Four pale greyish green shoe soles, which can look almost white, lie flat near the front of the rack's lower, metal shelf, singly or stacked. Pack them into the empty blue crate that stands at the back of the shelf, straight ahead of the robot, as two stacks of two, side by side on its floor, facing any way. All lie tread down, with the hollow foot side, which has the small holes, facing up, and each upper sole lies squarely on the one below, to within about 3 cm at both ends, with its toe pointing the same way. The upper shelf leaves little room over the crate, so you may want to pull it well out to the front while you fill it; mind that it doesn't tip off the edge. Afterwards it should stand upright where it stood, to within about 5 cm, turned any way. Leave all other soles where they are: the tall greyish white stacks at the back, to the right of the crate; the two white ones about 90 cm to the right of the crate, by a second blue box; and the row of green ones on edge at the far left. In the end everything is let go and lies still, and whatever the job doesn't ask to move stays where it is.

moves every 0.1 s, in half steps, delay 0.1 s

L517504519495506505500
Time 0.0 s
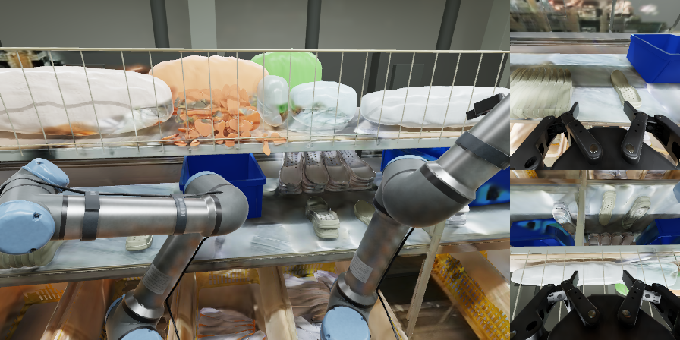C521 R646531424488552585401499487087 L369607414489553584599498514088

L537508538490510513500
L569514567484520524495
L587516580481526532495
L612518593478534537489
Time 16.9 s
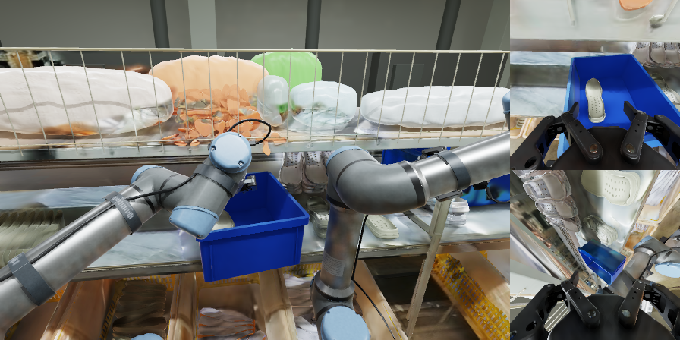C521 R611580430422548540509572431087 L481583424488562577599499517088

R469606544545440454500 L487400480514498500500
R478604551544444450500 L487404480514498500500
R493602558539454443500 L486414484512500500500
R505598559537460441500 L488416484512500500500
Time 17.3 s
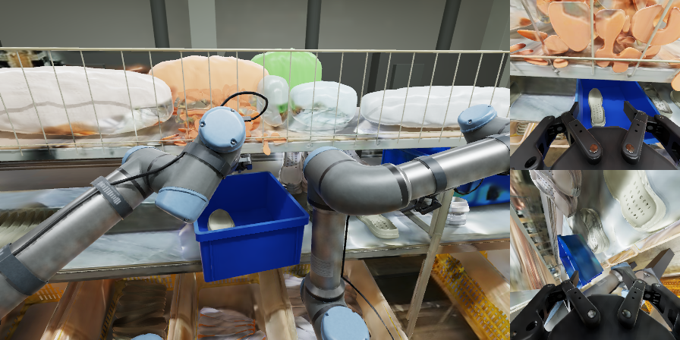C521 R606600438426562526552577464087 L478566420487555583598497517088

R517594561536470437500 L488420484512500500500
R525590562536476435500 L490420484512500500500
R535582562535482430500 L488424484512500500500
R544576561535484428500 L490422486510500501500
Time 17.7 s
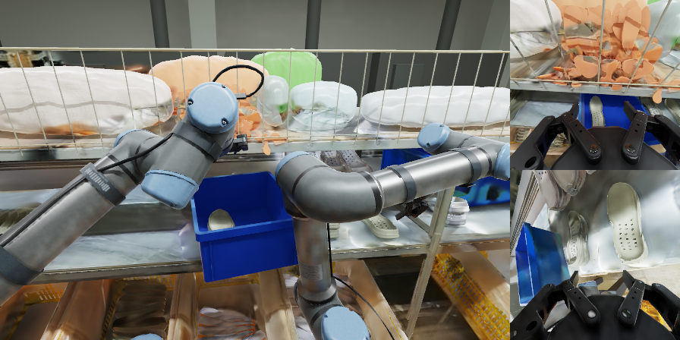C521 R609617449450581530584554492087 L476551417487548587598496517088

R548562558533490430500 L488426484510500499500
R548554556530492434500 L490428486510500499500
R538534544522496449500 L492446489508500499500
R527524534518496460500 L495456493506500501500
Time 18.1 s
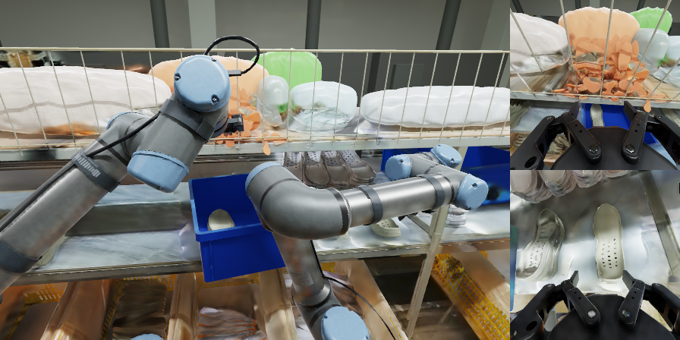C521 R618628459485588545599514505087 L474538415487543589599495516088

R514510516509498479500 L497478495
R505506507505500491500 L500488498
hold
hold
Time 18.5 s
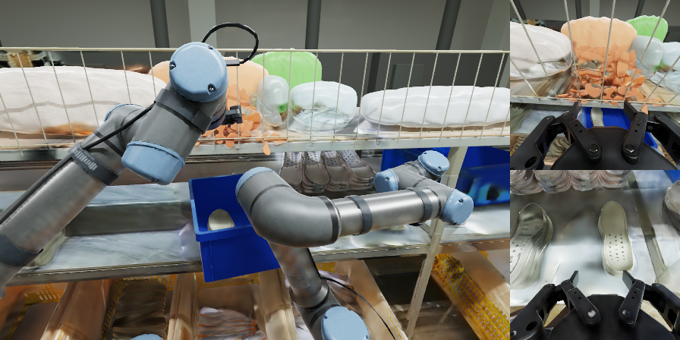C521 R621631462496586550600500507087 L473534414487541590599495516088

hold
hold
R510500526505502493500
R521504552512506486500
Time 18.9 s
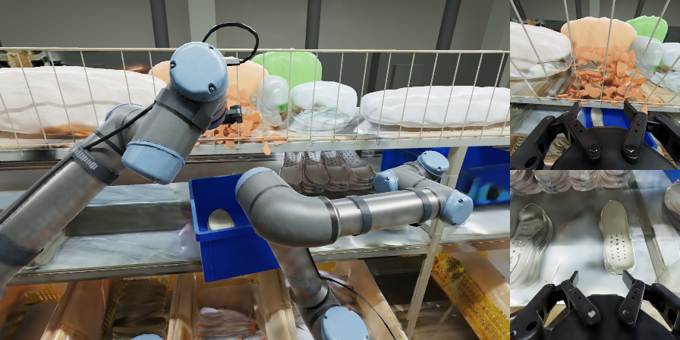C521 R621631463497586551600500506087 L473534414487541590599495516088

R540502585518504488500
R551500594521500497500
R557496581515494510500
R550496556510492516500
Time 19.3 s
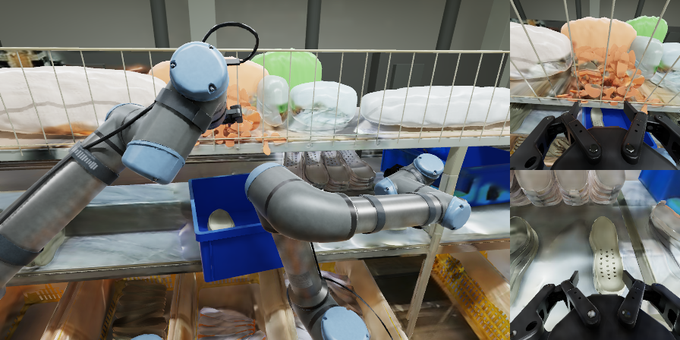C521 R628631477502580559600494504087 L473534414487541590599495516088

R530496527502494512500
R513500510501496504500
hold
hold
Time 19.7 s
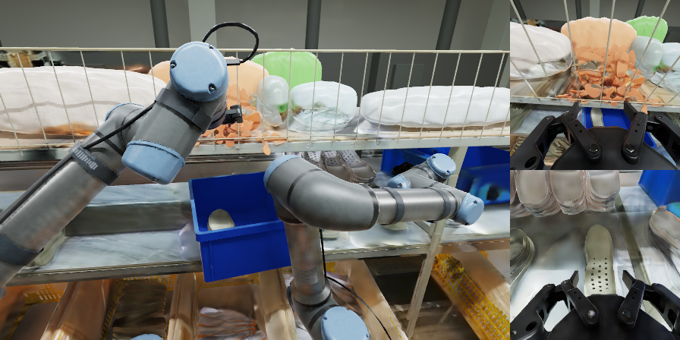C521 R634630482495579562600500508087 L473534414487541590599495516088

hold
hold
R501518504494500501500
R503534507490498501500
R503550507484498500500
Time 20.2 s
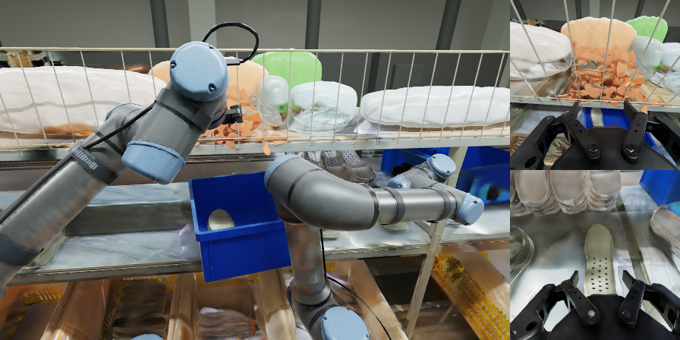C521 R634632482495580560600500508087 L473534414487541590599495516088

R501552504484498498500
R499548504484500498500
R500544502486500498500
R500526502492500499460
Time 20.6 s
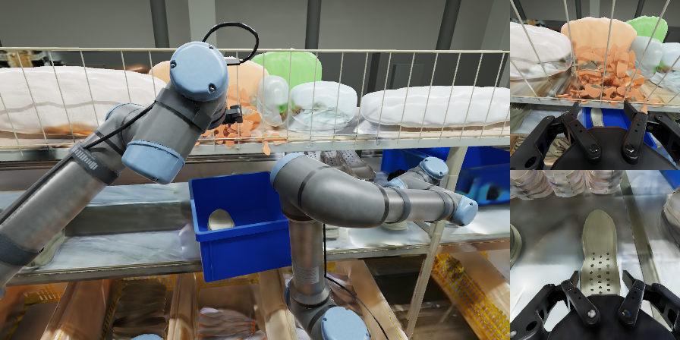C521 R634641483495585552600500509087 L473534414487541590599495516088

R500512502496500499460
R500502502500500500460
R500500500500500500460
R503488494502500500460
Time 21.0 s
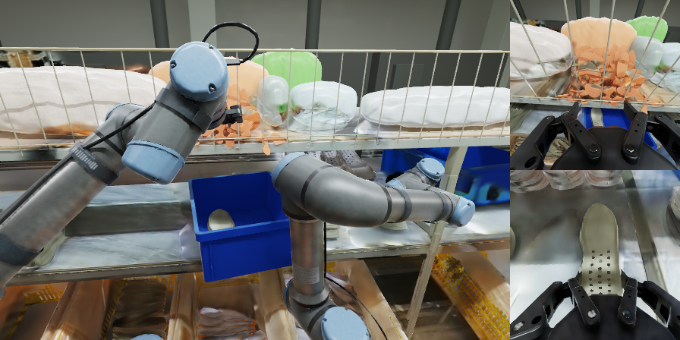C521 R634643483496587550600500509072 L473534414487541590599495516088

R503474490504500501460
R502460486508500501460
R502454486510500499490
R502458486508500499490
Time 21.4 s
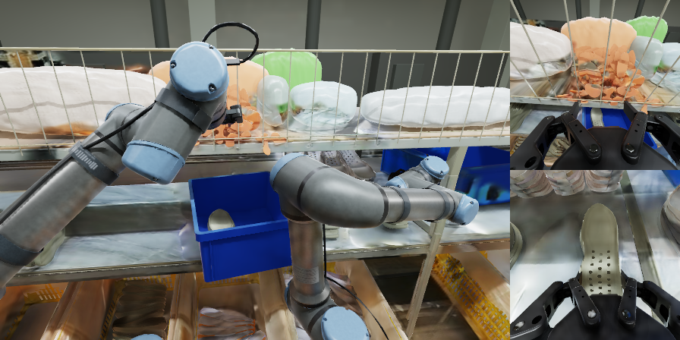C521 R634639481495585553600501509071 L473534414487541590599495516088

R502464488506500499490
R501478494
R500490498
hold
